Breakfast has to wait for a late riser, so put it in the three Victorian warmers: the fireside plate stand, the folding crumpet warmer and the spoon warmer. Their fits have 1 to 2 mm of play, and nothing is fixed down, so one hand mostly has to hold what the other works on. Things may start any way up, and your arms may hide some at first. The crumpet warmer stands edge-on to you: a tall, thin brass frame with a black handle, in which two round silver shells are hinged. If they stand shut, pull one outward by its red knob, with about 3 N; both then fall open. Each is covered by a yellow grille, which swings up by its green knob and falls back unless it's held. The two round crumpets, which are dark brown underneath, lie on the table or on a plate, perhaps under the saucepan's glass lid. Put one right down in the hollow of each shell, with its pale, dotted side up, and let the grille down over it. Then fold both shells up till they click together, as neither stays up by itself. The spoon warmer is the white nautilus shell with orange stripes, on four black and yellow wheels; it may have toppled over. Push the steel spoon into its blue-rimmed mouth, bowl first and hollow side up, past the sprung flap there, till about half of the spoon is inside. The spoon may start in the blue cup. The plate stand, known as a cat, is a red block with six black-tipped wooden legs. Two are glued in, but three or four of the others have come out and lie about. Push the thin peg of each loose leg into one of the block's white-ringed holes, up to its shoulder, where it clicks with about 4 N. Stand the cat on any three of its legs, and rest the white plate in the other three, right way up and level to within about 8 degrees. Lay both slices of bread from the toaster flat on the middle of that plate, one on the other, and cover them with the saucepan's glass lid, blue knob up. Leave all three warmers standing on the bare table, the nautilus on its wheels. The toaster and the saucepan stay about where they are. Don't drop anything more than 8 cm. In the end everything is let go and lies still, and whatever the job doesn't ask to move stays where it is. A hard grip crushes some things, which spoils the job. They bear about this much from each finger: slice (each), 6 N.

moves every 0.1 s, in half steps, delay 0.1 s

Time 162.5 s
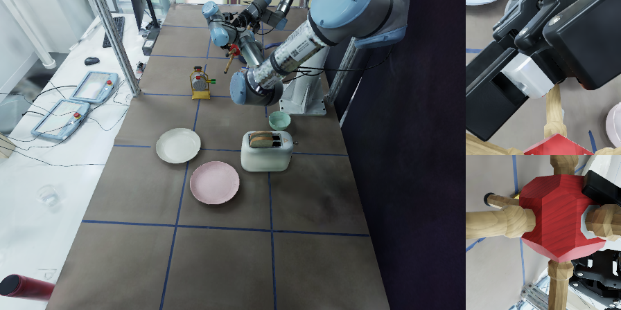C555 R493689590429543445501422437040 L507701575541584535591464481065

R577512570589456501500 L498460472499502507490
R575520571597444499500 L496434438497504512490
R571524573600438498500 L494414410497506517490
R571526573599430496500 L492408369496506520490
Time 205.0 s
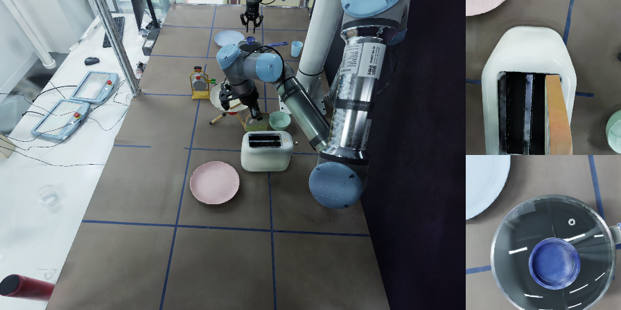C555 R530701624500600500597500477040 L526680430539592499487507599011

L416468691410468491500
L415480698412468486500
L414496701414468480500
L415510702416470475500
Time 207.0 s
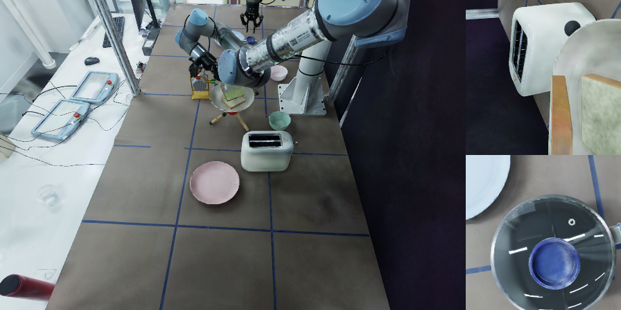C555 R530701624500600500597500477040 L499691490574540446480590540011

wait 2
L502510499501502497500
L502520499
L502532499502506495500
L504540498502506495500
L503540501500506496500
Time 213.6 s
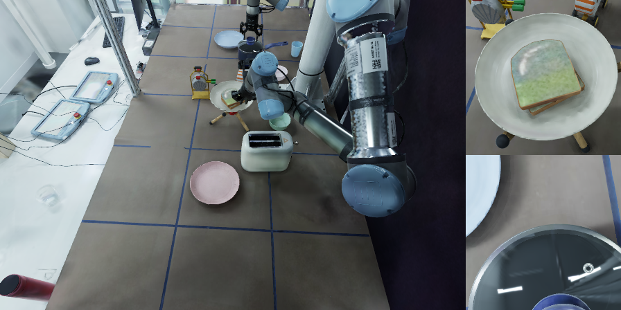C555 R531722634500600500597500478079 L512683449484589544598509518020

hold
R501500502500500500460
R501498502500500500460
R500500500500500500460
hold
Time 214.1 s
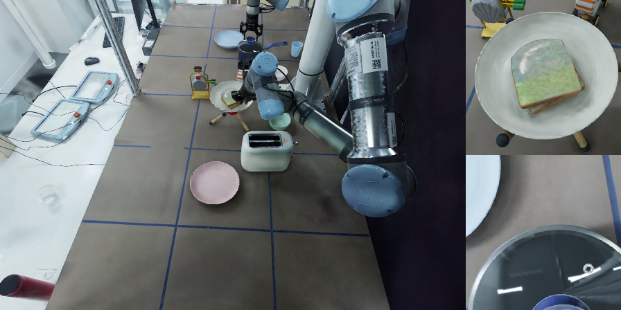C555 R531722635500600500597500478067 L512683449484589543598509519020

R500500500500500500460
R500500500500500500460
R500488500500500500460
R500476500500500500460
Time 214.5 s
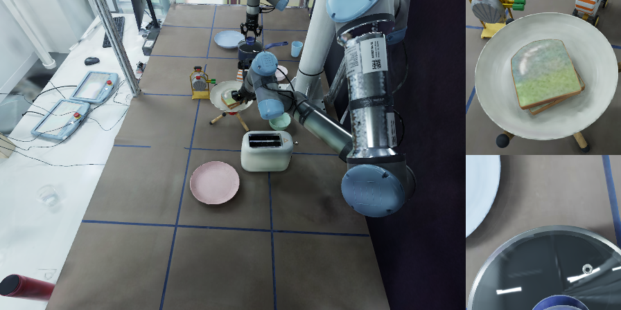C555 R531722634500600500597500478058 L512683450484589543598509519020

R499444498
R499418494
R491398458
R485388421500498500490
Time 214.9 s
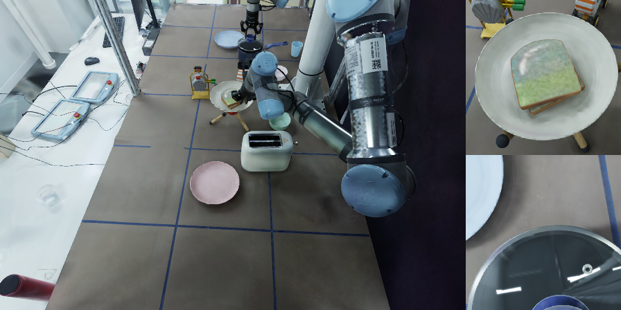C555 R531715634500600500597500477058 L512683450484589543598509518020

R475392375500496500490
R471398342500494500490
R467410319500492500490
R465420305500492500490
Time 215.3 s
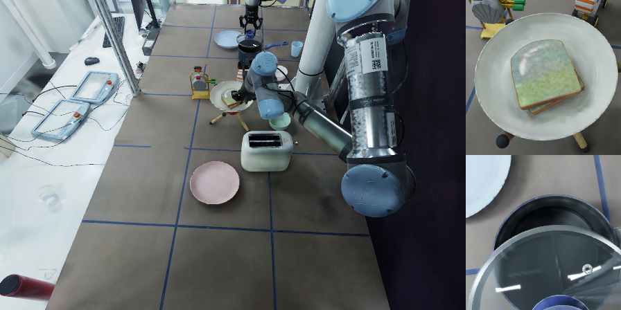C555 R528703619500600500598500479058 L512683450484589543598509518020

R463430297500492500490
R462438290500492500490
R462448289500492500490
R460452285500492500490
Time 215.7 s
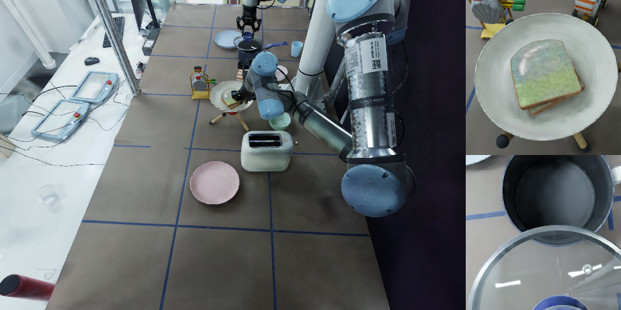C555 R523695594500600500598500482058 L512683450484589543598509518020

R462458284500494500490
R461462282500494500490
R461468282500494500490
R460472280500494500490
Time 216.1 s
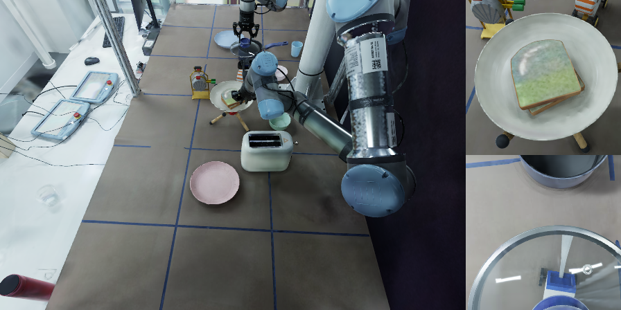C555 R518690569499600500599500485058 L512683450484589543598509518020

R460476280500494500490
R462478280500494500490
R461482278500494500490
R461484278500492500490
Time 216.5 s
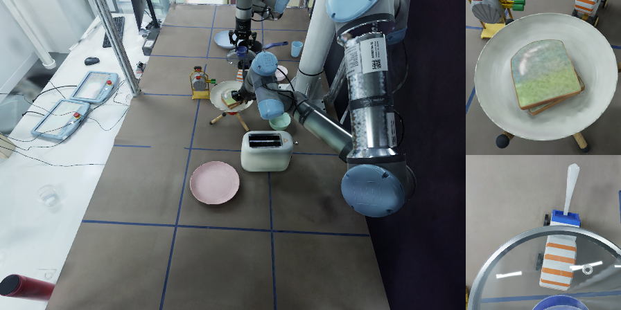C555 R513687543499600500599501488058 L512683450484589543598509518020

R461486278500492500490
R461488278500492500490
R461490278500492500490
R461492278500492500490
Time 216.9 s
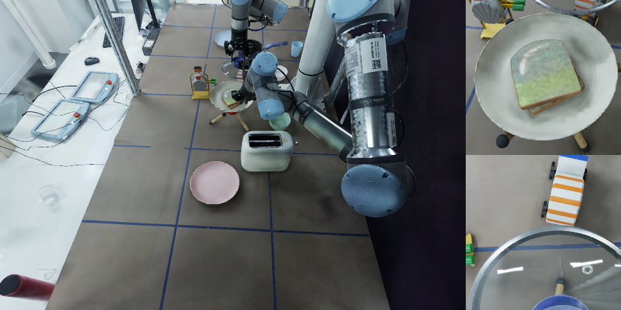C555 R508686517499600500600501491058 L512683450484589543598509518020

R464502294500492500490
R467510310500492500490
R477530361
R486548403
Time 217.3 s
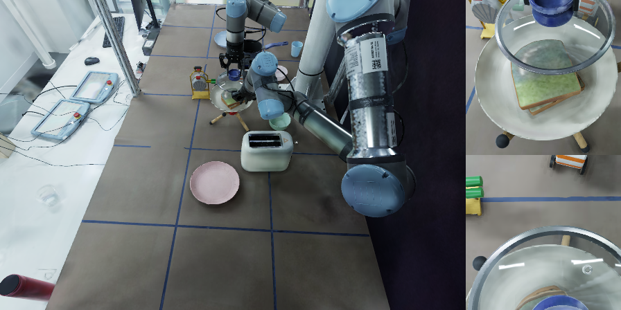C555 R503687493499600500600501494058 L512683450484589543598509518020

R494556443
R499560470
R501550482
R502540490
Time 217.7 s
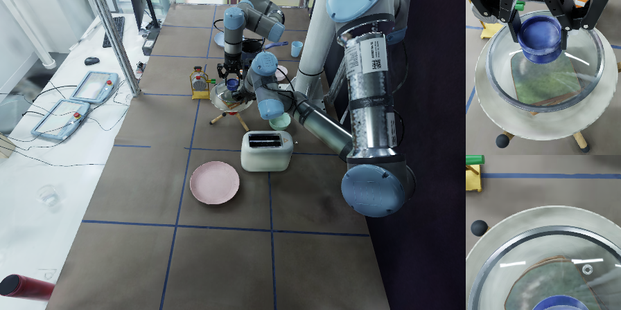C555 R502693486499600500600501495058 L512683450484589543598509518020

R503534497
R502528499
R504520498
R504514498
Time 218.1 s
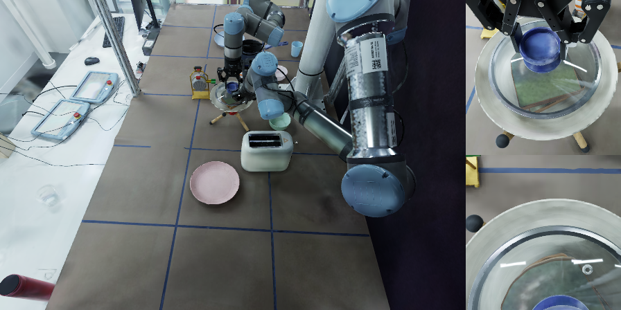C555 R502697486499600499600501495058 L512683450484589543598509518020

R504510498
R504506498
R504506498
R502504499
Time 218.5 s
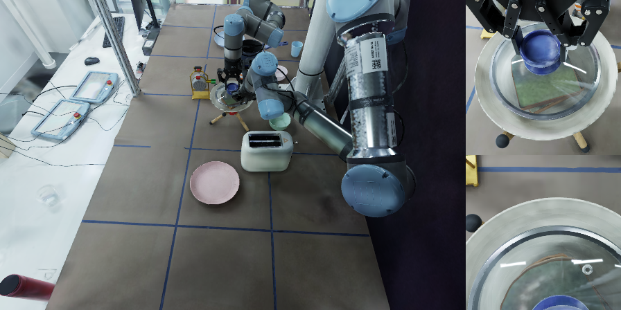C555 R502698486499600500600501495058 L512683450484589543598509518020

hold
hold
hold
hold
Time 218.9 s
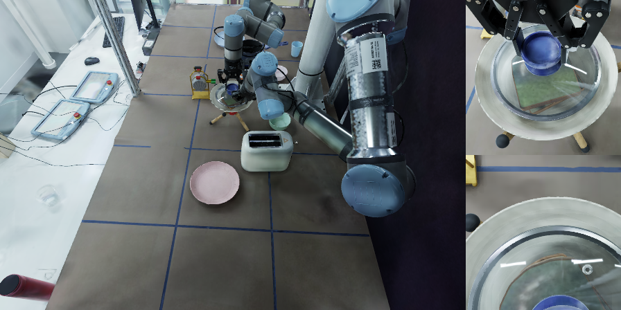C555 R502698486499600500600501495058 L512683450484589543598509518020

hold
R500498500500500500522 L500500500500500500540
R500498500500500500522 L500498500500500500540
R500498500500500500522 L500500500500500500540
R500498500500500500522 L500500500500500500540
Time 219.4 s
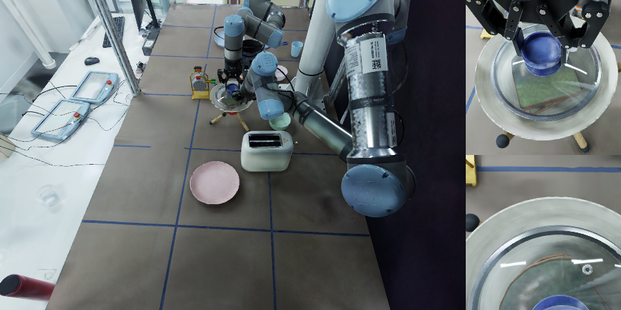C555 R502698486499600500600501495061 L512683450484589543598509518031

R500496500500500500519 L500500500500502500540
R500492500 L500500500500502500535
R500474500 L500500500500502500521
R500456500 L498500501500500500521
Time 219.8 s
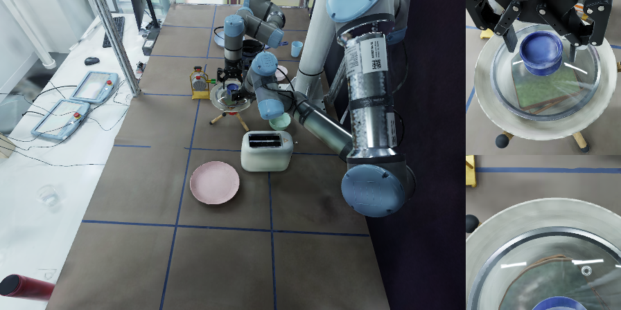C555 R502698486500600500600500495080 L512683450484589543598509518067

R500426509 L498500501500500500514
R498402521
R499392555
R501386588
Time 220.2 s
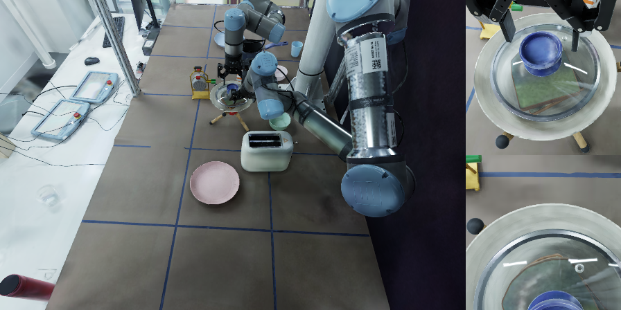C555 R503689488500600500600500495080 L512683450484589544598509518081

R503388620
R505396643
R504404648
R506408647
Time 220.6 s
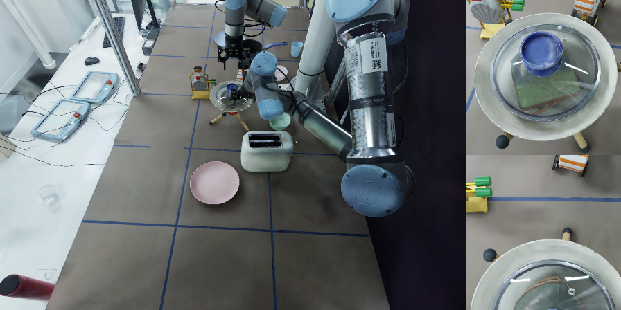C555 R503676501500600500600500495080 L512683450484589543598509518081

R504426624
R503440602
R501460570
R500476544
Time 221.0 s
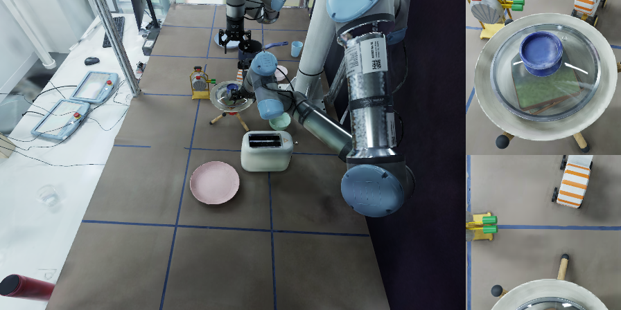C555 R504667515500600500600500495080 L512683450484589543598509518081

R498488525
R497494512
R496498506
hold
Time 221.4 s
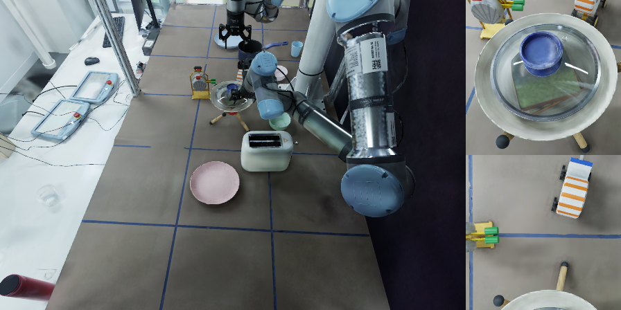C555 R504665519500600500600500495080 L512683450484589543598509518081

hold
R500502496
R500502496
R500502496
R500502496
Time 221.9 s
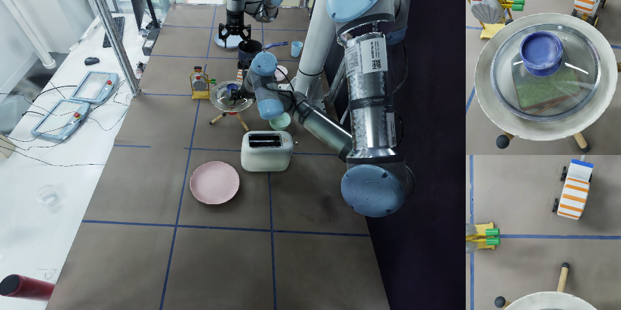C555 R504665519499600500600501495080 L512683450484589543598509518081

R501500497
R503500497
R503498497
hold
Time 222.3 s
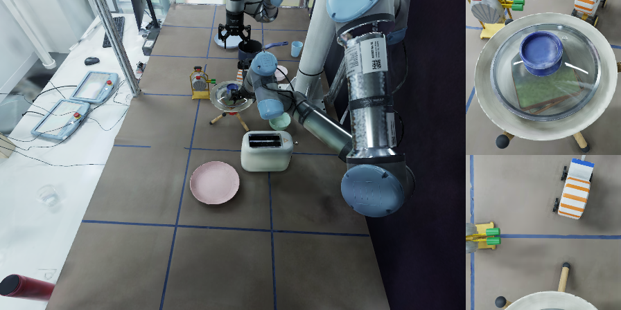C555 R504666519499600500600501495080 L512683450484589543598509518081

hold
hold
hold
hold
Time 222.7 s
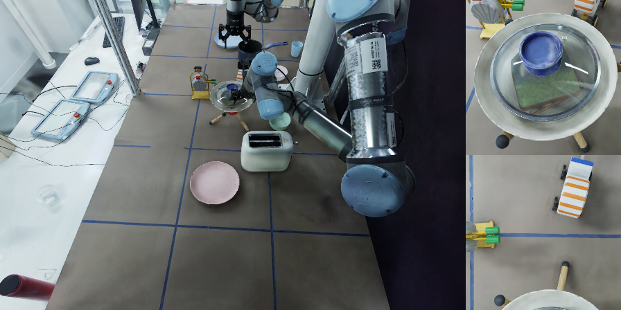C555 R504665518499600500600501495080 L512683450484589543598509518081

hold
hold
hold
hold
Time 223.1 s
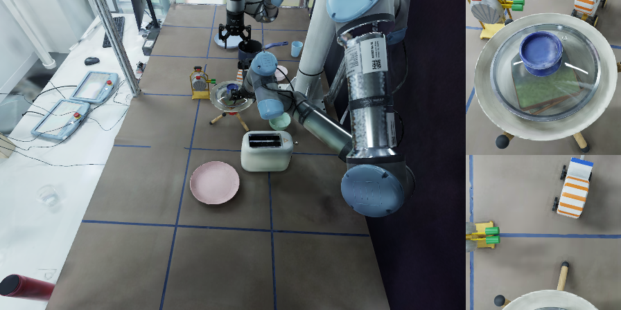C555 R504665518499600500600501495080 L512683450484589543598509518081

hold
hold
hold
hold
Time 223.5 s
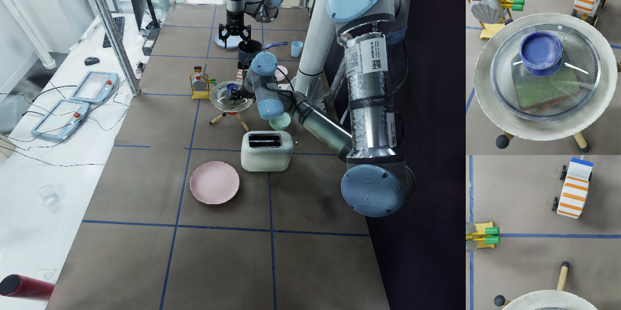C555 R504665518499600500600501495080 L512683450484589543598509518081

hold
hold
hold
hold
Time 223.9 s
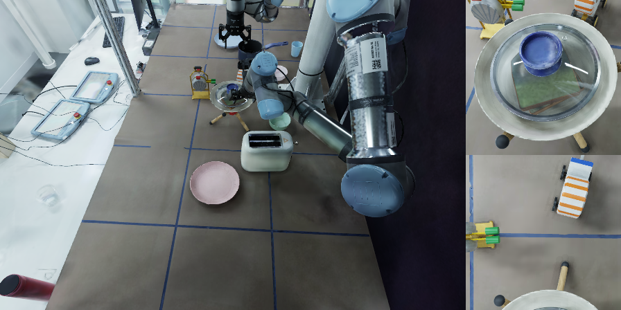C555 R504665518499600500600500495080 L512683450484589543598509518081

done
